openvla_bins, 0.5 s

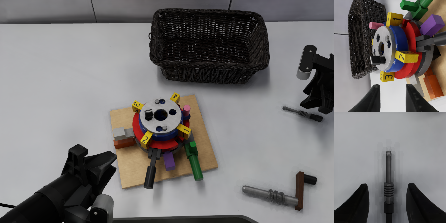R 327 -32 738, -25 39 89, 36 -81 46, 34. L -99 90 542, 54 -36 76, -15 85 51, 20. Camera 698, 1 -50 -87

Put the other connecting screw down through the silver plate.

124 133 141 128 130 130 61 128 128 128 128 128 128 53
